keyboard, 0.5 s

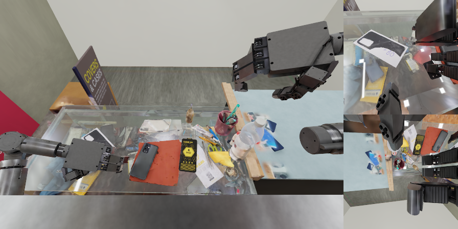R 251 271 328, 16 97 20, 78 0 -63, 61, tips -59 -57 143, -75 -126 141, -52 -147 140, -6 -90 64. L -285 597 239, -24 94 22, 92 15 36, 96, tips -61 61 142, -77 162 130, -61 198 127, -11 105 32. Base. Head 0 50. Camera 632, 0 77 64, 100 0 0

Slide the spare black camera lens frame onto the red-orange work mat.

R> z2 L> a2 f1 s48 q2 z2 index 1 -1 0 B 0 0 -0.1
